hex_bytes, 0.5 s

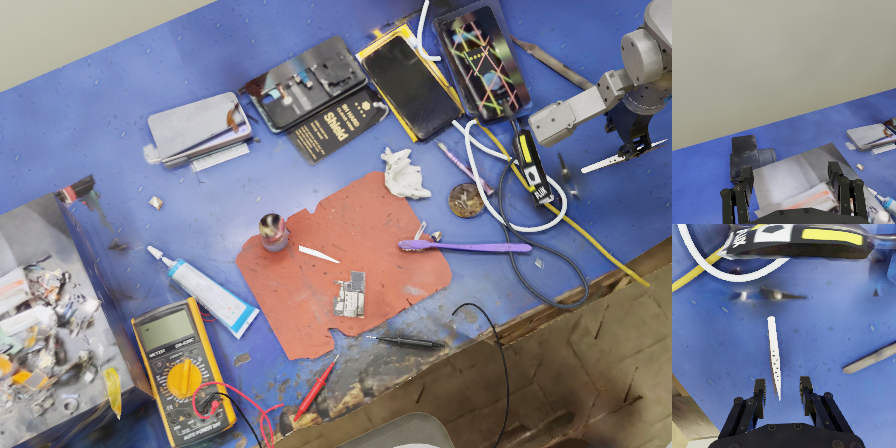R 389 1049 485, 12 99 4, -32 0 95, 32. L -434 817 194, -13 28 95, 99 -3 14, 72. Camera 1118, 0 95 32, 100 0 0

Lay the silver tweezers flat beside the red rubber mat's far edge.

77A7E085B7D6777758932800800800800800800000
